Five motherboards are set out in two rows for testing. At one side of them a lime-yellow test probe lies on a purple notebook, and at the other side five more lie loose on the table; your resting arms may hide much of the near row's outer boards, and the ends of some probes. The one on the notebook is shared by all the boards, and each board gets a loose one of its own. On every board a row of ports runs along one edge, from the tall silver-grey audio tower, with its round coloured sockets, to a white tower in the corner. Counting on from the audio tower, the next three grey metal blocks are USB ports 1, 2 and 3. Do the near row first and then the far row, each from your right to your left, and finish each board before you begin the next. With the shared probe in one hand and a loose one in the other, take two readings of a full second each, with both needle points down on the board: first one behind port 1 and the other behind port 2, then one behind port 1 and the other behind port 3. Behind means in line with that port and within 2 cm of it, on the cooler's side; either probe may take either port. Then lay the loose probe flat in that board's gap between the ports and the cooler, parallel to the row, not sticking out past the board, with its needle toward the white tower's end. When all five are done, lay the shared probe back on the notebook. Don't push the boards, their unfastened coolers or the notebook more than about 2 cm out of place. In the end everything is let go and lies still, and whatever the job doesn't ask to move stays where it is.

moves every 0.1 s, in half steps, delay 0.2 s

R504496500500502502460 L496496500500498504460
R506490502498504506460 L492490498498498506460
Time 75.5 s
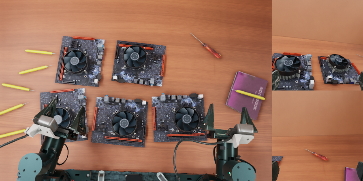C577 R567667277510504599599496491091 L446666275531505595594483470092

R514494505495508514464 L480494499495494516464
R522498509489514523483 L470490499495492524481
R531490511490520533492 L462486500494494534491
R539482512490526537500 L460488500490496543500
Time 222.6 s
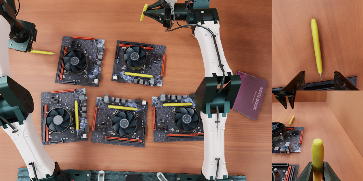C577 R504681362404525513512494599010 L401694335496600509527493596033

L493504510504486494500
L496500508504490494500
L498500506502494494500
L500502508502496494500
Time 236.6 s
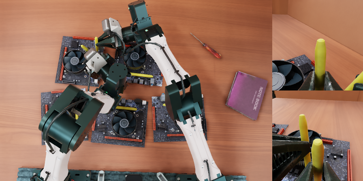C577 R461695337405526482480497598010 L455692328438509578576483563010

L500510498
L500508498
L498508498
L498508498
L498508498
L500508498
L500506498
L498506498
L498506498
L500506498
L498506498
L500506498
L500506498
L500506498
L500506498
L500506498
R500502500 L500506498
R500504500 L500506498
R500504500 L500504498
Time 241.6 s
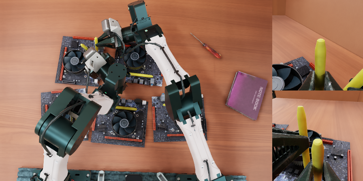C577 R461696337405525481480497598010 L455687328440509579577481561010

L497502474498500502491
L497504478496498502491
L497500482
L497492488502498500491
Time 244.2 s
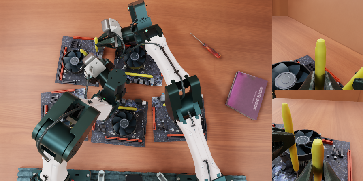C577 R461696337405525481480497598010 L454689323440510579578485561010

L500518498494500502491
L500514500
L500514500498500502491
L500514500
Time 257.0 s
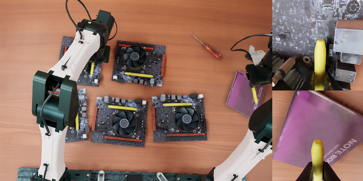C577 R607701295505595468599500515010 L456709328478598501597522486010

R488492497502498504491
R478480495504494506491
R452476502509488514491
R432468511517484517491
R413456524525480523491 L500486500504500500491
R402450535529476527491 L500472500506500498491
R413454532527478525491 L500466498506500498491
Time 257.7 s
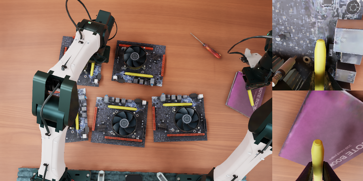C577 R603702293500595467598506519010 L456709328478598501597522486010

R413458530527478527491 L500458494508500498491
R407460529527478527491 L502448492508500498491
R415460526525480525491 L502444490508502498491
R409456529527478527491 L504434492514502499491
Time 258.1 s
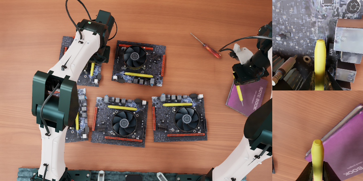C577 R591699297492597476594515530010 L456709328478598501597522486010

R405456529529478529491 L504426490520502501491
R413458524527480527491 L504428490518502501491
R407456525527478529491 L504428494526500503491
R405454527528478531491 L506432494530500507491
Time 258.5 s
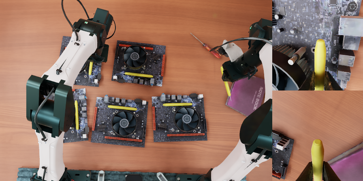C577 R579697301483597484589523541010 L455702328478597506597522488010

R413456524525480527491 L503440488526500507491
R407452525525478529491 L502444490530498509491
R403450525528476531491 L498448492535498510491
R411452522527478529491 L497454486531496511491
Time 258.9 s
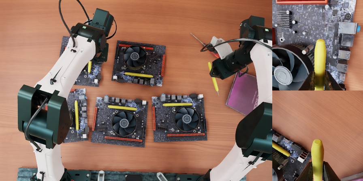C577 R567695305472596490581529551010 L456695328476595520596526491010

R409448527529478529491 L495454486531496511491
R405444531530478531491 L495456488534494508491
R409446531527478529491 L493458488530494509491
R405448531528478531491 L493456486532494508491
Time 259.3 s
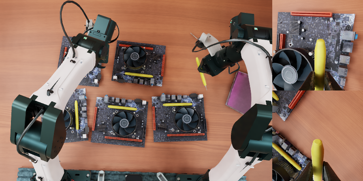C577 R556693309462592495572532562010 L456691329472589536595530498010

R402450535530476533491 L493456488536492508491
R411454532526480531491 L493460484530492507491
R407450531526478533491 L493458484530492507491
R403450531526476533491 L493458486534490506491
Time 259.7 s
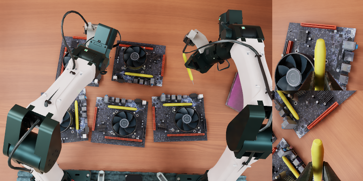C577 R543690313452588499561534571010 L456688329469581550594533506010

R409456529524478531491 L493462484530492507491
R405460527524476533491 L491462484532490504491
R401462527522476535491 L491462484534488504491
R411462524520478531491 L491462482530490505491
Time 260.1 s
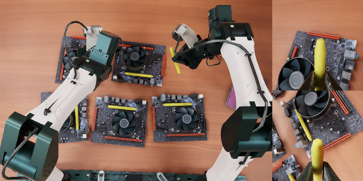C577 R531686318442581503549533581010 L456685329465571561593533516010

R405460523522476533491 L491462482530488503491
R403456525524476533491 L491460484534488502491
R411458520520478531491 L491464484530488501491
R407458517520476533491 L491478480526488503491
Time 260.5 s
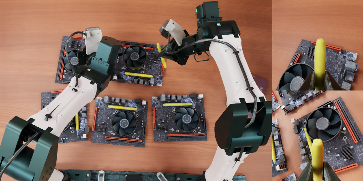C577 R519684322432573504537530588010 L456682329461559571592529526010

R403458519522474535491 L491488482528486503491
R413460516518476531491 L493494480524488503491
R409462515518474533491 L491498480524486503491
R405462517522474535491 L491500480526486501491
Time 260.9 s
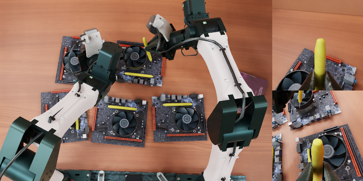C577 R506681326423564503524525594010 L455679329457547577590523536010

R414466512520476531491 L491504480520486501491
R410472506516474531491 L491514478518486501491
R407474513518474533491 L493512480524484499491
R416478510518476531491 L493514480520486499491
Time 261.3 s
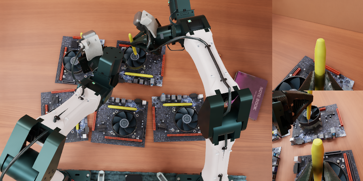C577 R494680330416554500512518598010 L455677329453534581588513546010

R416484504514474531491 L495510482520486499491
R414484506516474531491 L498498490524486495491
R410486508518472533491 L500502490526484493491
R408494503514472531491 L499508488524484493491
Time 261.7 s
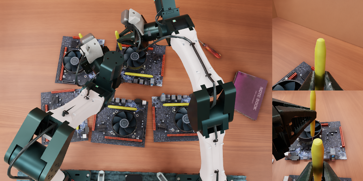C577 R481680335410544496500509600010 L455677330448523582585501553010

R418502498511474529491 L497520486522484493491
R430506495507478526491 L497526484518486495491
R453498490501484518491 L497524484508492500491
R465498490499486514491 L499530484504494500491
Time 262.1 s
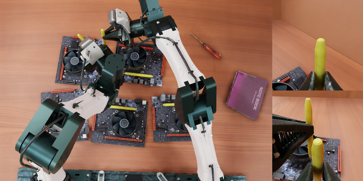C577 R468683339406533490488496599010 L455677330442512581579485559010

R472498493503488514491 L501528486
R472502493503488514491 L503534486500498502491
R477508487498490510491 L505532488
R479506485498490508491 L505530488
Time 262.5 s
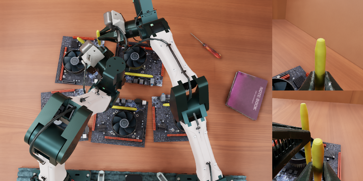C577 R464686340405529487485493599010 L454681330439509578576480562010

R481506485496492506491 L505526488496502502491
R483512485496492506491 L505524488
R483512485496492504491 L505520490
R485518483494492504491 L505520490
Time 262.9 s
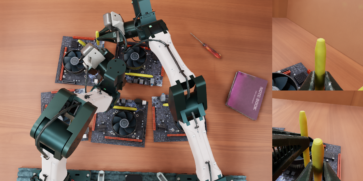C577 R463688340405527486484491598010 L454684330438508578575480562010

R485522485494494502491 L505520490
R487522485494494502491 L505516490
R487522483492494502491 L505512490
R487522483492494500491 L505508490
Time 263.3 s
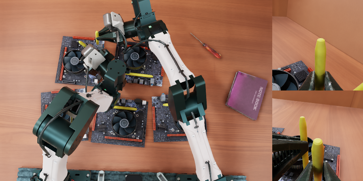C577 R462688340404526486483490598010 L454686330438508578575480562010

R487522483490494500491 L505506490
R487520483490494500491 L505508490
R487520485492494500491 L504506492
R487520487492496500491 L502502496
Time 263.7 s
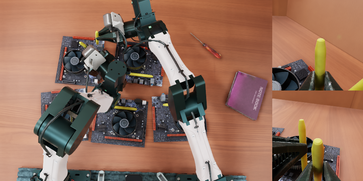C577 R462688340404525486483489598010 L454687329438509578576480562010

R489520489494498498491
R492516490494498498491
R500494500
R508480508
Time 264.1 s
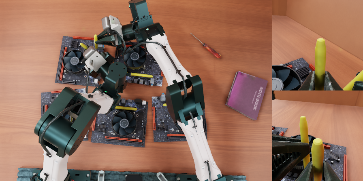C577 R460692337405525482480494598010 L455688328439509578576481562010

R508476510506502502491
R506478510506502502491
R504478508506502502491
R502478506506500502491
R502480506
R502480506506500502491
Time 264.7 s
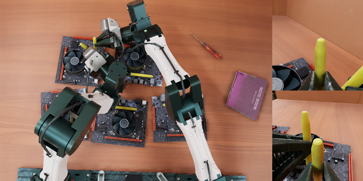C577 R460693336405525481480496598010 L455688328439509578576481562010

R502492504
hold
hold
hold
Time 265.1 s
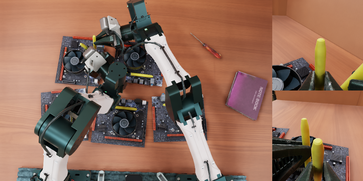C577 R460691337405525482480495598010 L455688328439509578576481562010

hold
hold
hold
hold
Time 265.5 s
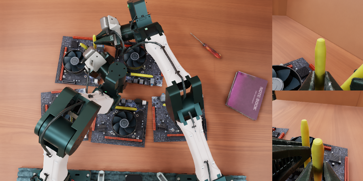C577 R460690337405525482480493598010 L455688328439509578576481562010

hold
R502510502 L500506500
R504514502498502500491 L500512498498500502491
R506524504 L500522498494500504491
R506534500492502498491 L498530498492500506491
R506536496488502497491 L498534498492500506491
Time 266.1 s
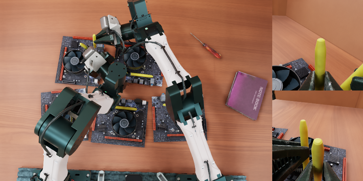C577 R460690338405524482480491598010 L455688328439508579576480562010

R504540494486502495491 L498534496490500506491
R504542494486500495491 L498530496490500506491
R502540494488500495491 L498524498492500504491
R500538494490500496491 L498522498492500504491
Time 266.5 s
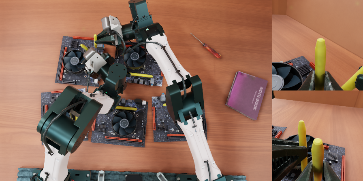C577 R461691338405524483480492598010 L455690328439509579576481562010

R496532494494500498491 L498522498492500504491
R496528494494500498491 L498520498494500504491
R498532492492500496491 L498520498494500504491
R498532492490500496491 L498516498494500504491
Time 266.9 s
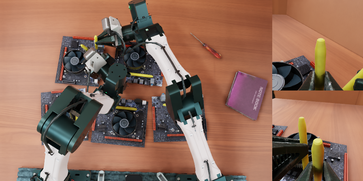C577 R461693338405525483480493598010 L455690328439509578577482562010

R498532492490500496491 L498508500
R498532492490500496491 L500508500
R500532492490500496491 L500508500
R500532492490500496491 L498508500
R500528494492500496491 L500508500
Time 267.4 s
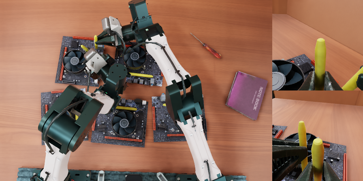C577 R461693338405525483480493598010 L455692328439509578577483562010

R500518496 L500508500
R500508498 L500508500
R500508498 L500508500
R500508500 L498508500
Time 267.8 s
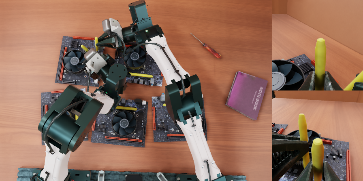C577 R461696338405525482480496598010 L455692328439509578577483562010

R500508500 L498506500
R502508500 L498506500
R500506500 L498506500
R500506500 L500506500
R500506500 L500506500
R500506500 L500506500
R500506500 L500504500
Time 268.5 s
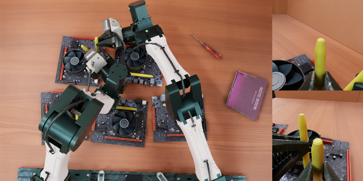C577 R461696338405525482480496598010 L455692328438509578577484562010

R500506500 L498504500
R500506500 L500504500
R500506500 L500504500
R500506500 L500504500
R500506500 L498504500
R502506500 L498504500
R502506500 L500504500
R500506500 L500504500
R500506500 L500504500
R500506500
R500506500 L500504500
R500506500 L498504500
R500506500 L500504500
R500506500 L500504500
R500504500 L500504498
R502504500 L500504498
L498504498
L500462502510500494491
L502422504519500487491
L502424504517500489491
L500426504517500489491
L502432504519500487491
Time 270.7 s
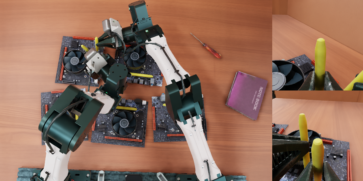C577 R461696337405525482480496598010 L455691328438509578577485562010

L502434504519500487491
L502432506519500487491
L502432506519500487491
L504442496515500489491
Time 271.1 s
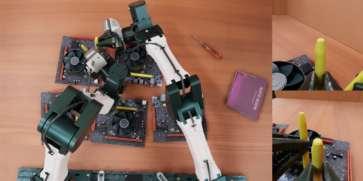C577 R461696337405525482480496598010 L455691328439510578577485562010

L503464484508502494491
L501490476502502498491
L503504476498504500491
L505504480498504500491
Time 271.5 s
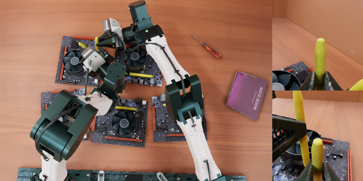C577 R461696337405525482480496598010 L454684327439508579577480561010

L505498482
L507490490504502498491
L508494494504502498491
L506498498502500498491
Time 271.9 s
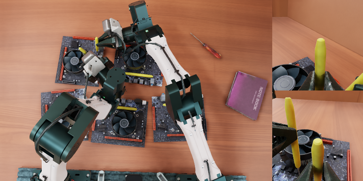C577 R461696337405525482480496598010 L454687323440510579578485561010

L504504498
L504504498
L504502498
L504502498
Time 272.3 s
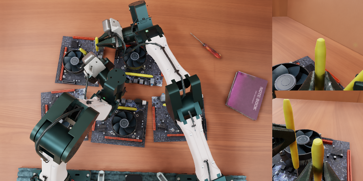C577 R461696337405525481480496598010 L454687323440510580578485561010

L504502498
L504502498
L504502498
hold
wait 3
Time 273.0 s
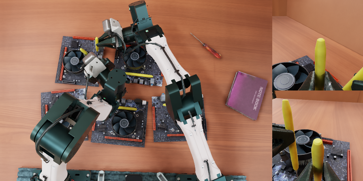C577 R461696337405524481480496598010 L455687323441510580578484560010

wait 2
L496510498496498504491
L494518498494498504491
L494518498494498504491
L496518498494500504491
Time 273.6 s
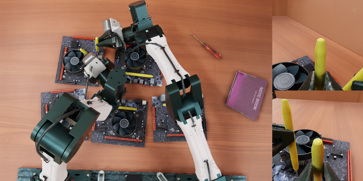C577 R461696337405524481480496598010 L455688323440510580578484560010

L496518498494500504491
L494522498492500504491
L494520498494500504491
L496518498494500504491
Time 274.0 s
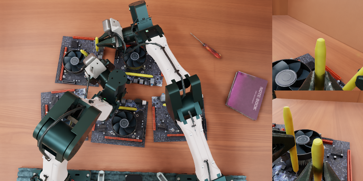C577 R461696337405524481480496598010 L455690323440510579578486561010

L498520498494500504491
L498514498494500504491
L498512498494500504491
L498512500494500504491
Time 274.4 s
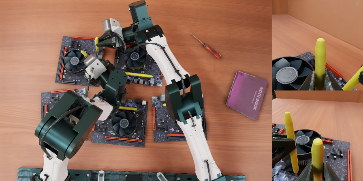C577 R461696337405524481480496598010 L455691322440511579578487561010

L498512500494500504491
L498512498494500504491
L498512500494500504491
L498512500494500504491
L498512500
L498510500
L498510500
L498508500
L498508500
L500508500
L500508500
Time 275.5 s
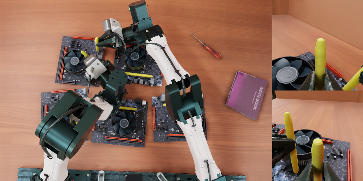C577 R461696337405524481480496598010 L455691322439510579578487562010

L500508500
L500508500
L500508500
L500508500
L500508500
L502508500
L502508500
L502508500
L500508500
L500508500
L500508500
L500508500
L500508500
R498456502508500504491 L502466502508502496491
R498412504516500507491 L504424504517502489491
R498416504516500507491 L502428504517502489491
R500418504514500505491 L502432504515502489491
R500418504514500505491 L502440504515502489491
R498416504516500507491 L502444504515502489491
R498416506516500507491 L502446504517500489491
